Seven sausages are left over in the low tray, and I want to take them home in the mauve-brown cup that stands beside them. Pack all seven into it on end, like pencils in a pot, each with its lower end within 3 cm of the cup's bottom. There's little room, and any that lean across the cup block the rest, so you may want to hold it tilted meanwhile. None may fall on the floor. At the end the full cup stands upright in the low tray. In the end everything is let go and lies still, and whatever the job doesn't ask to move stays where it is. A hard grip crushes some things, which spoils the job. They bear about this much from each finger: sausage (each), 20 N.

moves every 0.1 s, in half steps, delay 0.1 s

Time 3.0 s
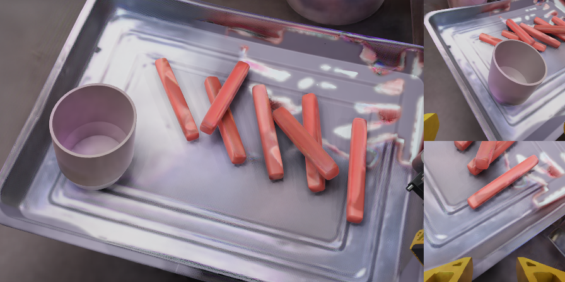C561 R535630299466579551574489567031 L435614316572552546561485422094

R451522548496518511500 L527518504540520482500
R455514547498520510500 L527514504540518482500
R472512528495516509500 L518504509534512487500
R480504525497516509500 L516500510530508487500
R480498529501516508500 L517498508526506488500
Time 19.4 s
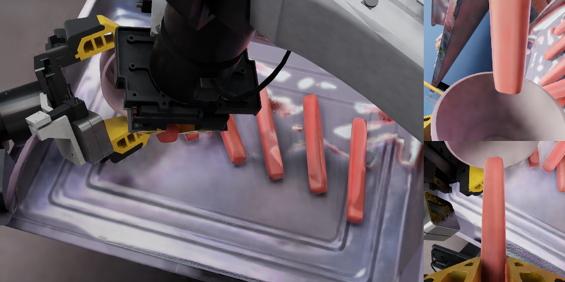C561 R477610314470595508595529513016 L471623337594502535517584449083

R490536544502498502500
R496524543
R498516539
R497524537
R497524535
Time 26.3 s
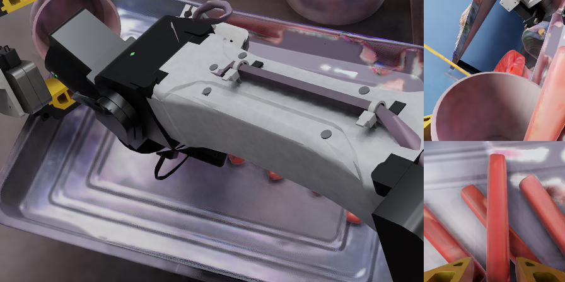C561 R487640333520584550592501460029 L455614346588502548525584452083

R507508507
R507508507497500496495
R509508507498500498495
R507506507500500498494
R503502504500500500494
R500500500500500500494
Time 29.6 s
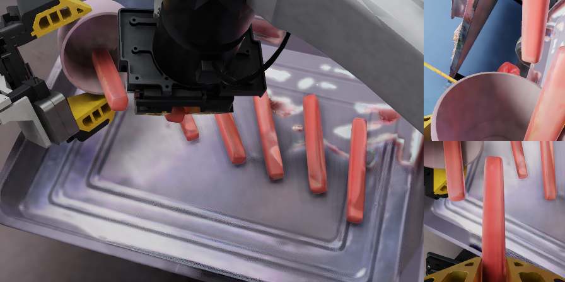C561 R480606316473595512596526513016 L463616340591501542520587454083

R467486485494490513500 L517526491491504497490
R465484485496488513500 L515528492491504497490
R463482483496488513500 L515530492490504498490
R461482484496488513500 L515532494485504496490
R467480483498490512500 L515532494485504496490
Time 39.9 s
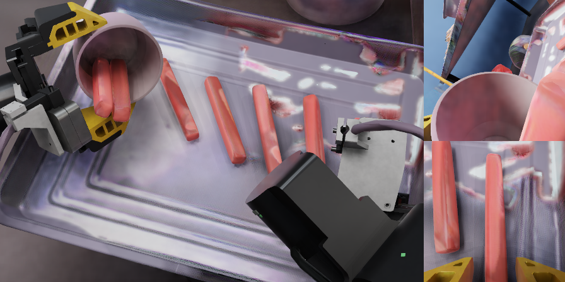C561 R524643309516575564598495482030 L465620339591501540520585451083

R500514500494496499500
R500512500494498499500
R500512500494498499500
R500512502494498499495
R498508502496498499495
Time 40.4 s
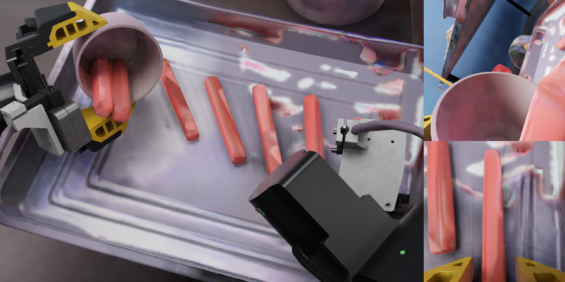C561 R524644309516576563598493483028 L465620339591501540520585451083

R498504500498498500494
R498502500498498500494
R498500502500500500494
R498500502500500500494
R498498502500500500494
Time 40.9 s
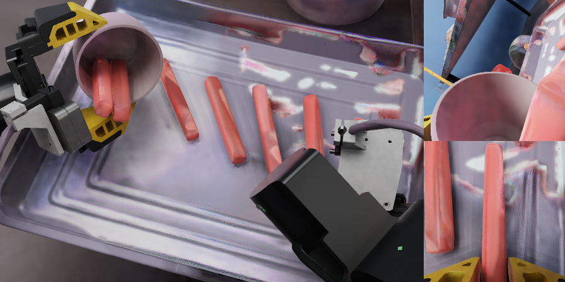C561 R524645309516577562598493484017 L465620339591501540520585451083

R500498502502500502495
hold
hold
hold
hold
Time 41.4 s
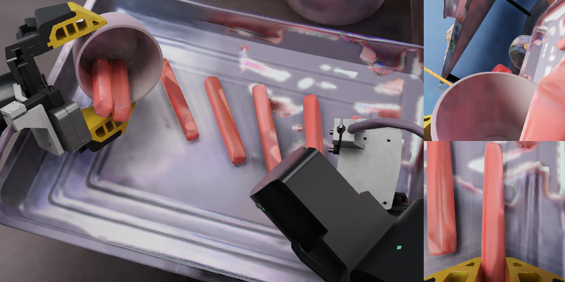C561 R524645309515577562598493484014 L465620339591501540520585451083

R500480498498500500500
R496458501
R481432507495496507500
R462412516496492513500
R443400525493488519500
R435402524489484522500
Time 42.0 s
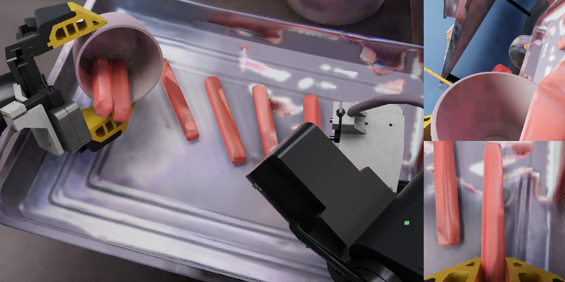C561 R521633310512582556599494488014 L465620339591501540520585451083

R429408523483480523500
R426418519479478521500
R424422518477476522500
R422420518477476522500
R421422516475476522500
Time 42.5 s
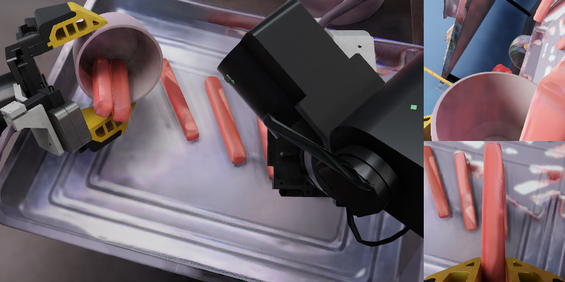C561 R511619313499589546600502498014 L465620339591501540520585451083

R421422514475476524500
R420430508475476524500
R419436502475476524500
R420448494475476524500
R422456490475476524500
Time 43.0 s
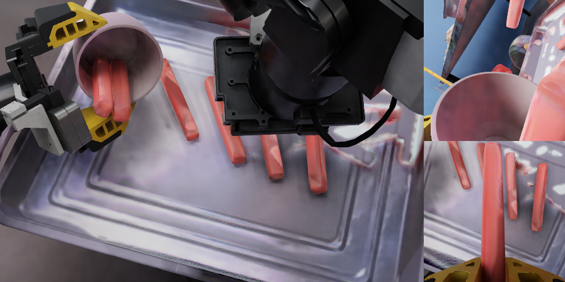C561 R497605315483595527598515511014 L465620339591501540520585451083

R423464483475478522500
R425472483477480522500
R437480483480484517500
R445490484484486515500
R450494487488488512500
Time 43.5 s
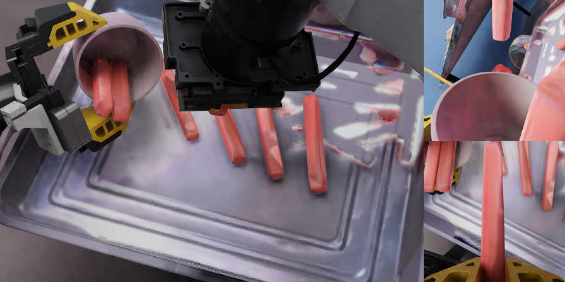C561 R488602314474596514596523515014 L465620339591501540520585451083

R454498489491488509500
R458500490491490509500
R462498490493490507500
R462496492493492507500
R462496492495492507500
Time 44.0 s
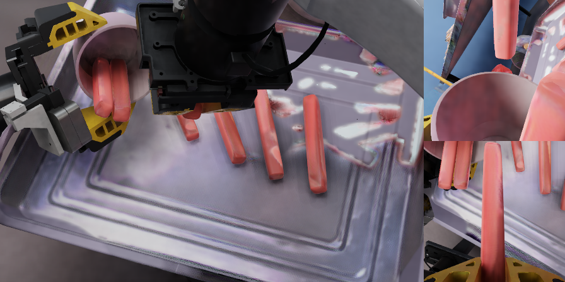C561 R483603314471595509595527517014 L465620339591501540520585451083

R464498491495492507500
R470498490495494507500
R476494491497494507500
R479492493497496507500
R479492493499496504500
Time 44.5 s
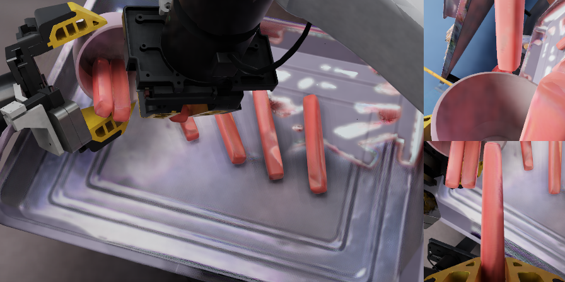C561 R481604314470595507594528518014 L465620339591501540520585451083

R479492493499496504500
R481494493499496504500
R487496494
R491498497
R496498499
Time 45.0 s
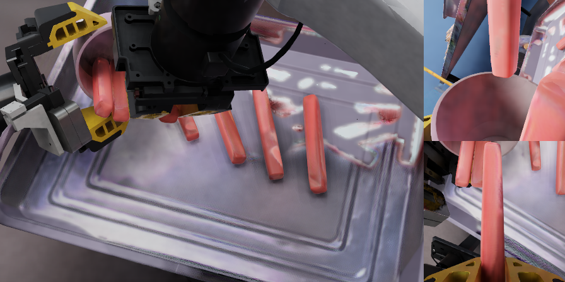C561 R479603313468595507593530520014 L465620339591501540520585451083

hold
hold
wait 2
R491516524
R483532545
R481544560500500502500
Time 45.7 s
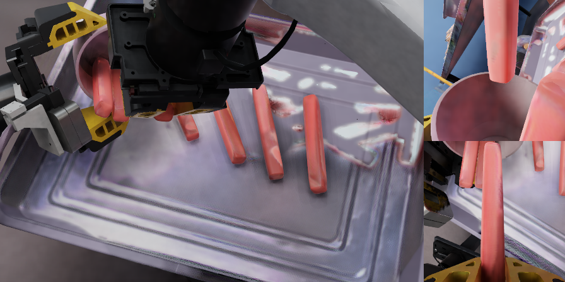C561 R477605315468595506593530520014 L465620339591501540520585451083

R487534548
R496522543
R494512541505500503500
R492514542505500503500
R496518539
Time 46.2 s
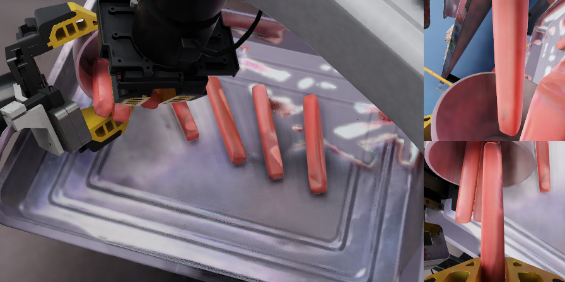C561 R473611322468595505593531520014 L465620339591501540520585451083

R497514533
R499510531
R498506529505500503500
R500508528505500503500
R500510528
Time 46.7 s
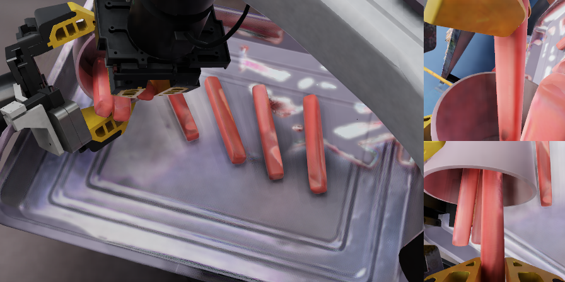C561 R472614326468594505593531520014 L465620339591501540520585451083

R500508526
R501506522
R503502518
R504502516
R504502514
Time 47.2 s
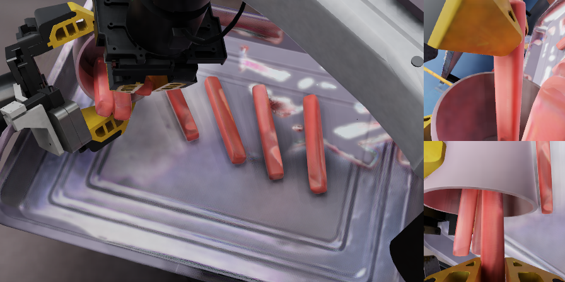C561 R472615327467594506593531520014 L465620339591501540520585451083

R506502513502500502516
R506500513502500502516
R505502509502500500509
R503502506
hold
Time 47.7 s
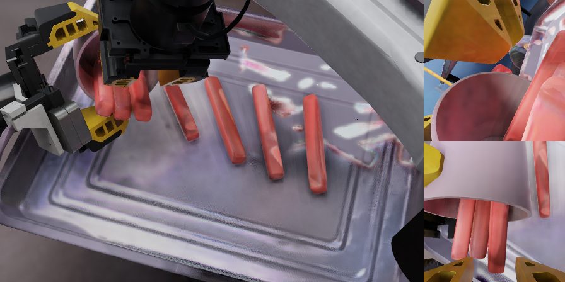C561 R472614329466594507593532520030 L465620339591501540520585451083

hold
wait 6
R514486498502502500500
R523472494504502497500
R542474486511506494500
R558474479519510493500
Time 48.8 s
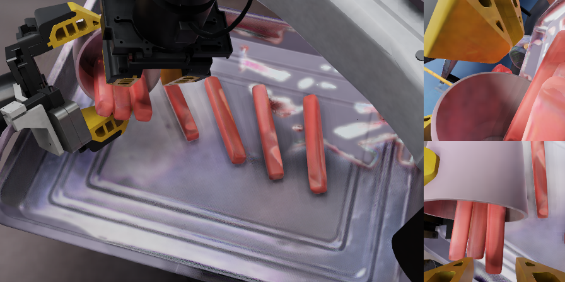C561 R474615329468594507593530520030 L465620339591501540520585451083

R570484469527512490500
R574492469531514489500
R578508468532518485500
R580520468530520483500
R578524466530520483500
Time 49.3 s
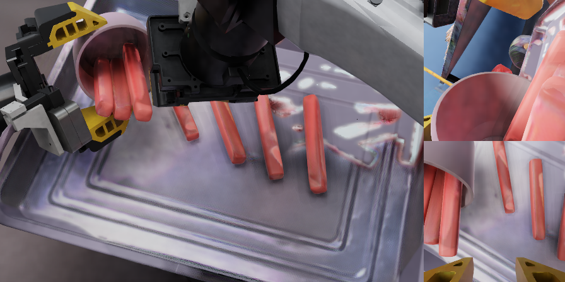C561 R486618325475593526596521517030 L465620339591501540520585451083

R576524464532518483500
R576522466532518483500
R576524466532520483500
R576524468534520483500
R576526468534520483500
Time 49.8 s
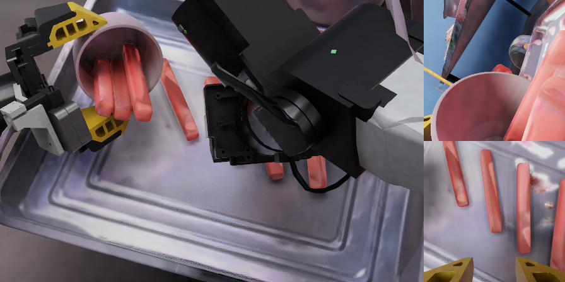C561 R500627318487587548599508511030 L465620339591501540520585451083

R574526471532520483500
R569522475528520486500
R558518481525518488500
R544516485521514491500
R534516487517510493500
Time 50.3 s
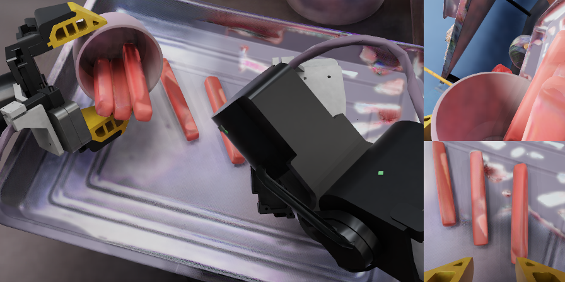C561 R510633315497580560600500504030 L465620339591501540520585451083

R528516488514508496500
R523512489510508497500
R519508489510506497500
R517508489510506499500
R519510489508506499500
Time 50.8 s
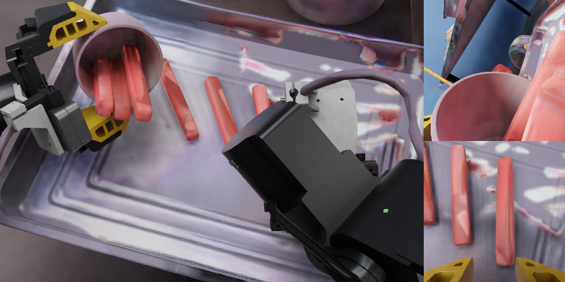C561 R513637314501577564600497502030 L465620339591501540520585451083

R519508489508506499500
R515504490508504499500
R511498490506504501500
R509494493506504501500
R507494493506504501500
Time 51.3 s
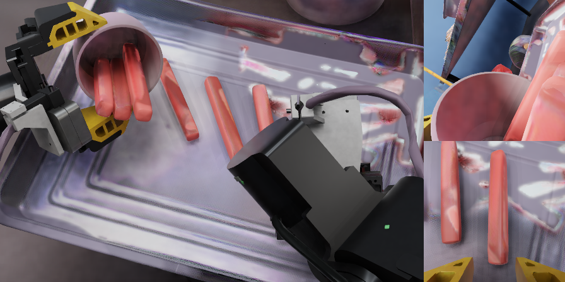C561 R514639314503576565600496500030 L465620339591501540520585451083

R507494493506502501500
R507494493
R505494495
R504496497
hold
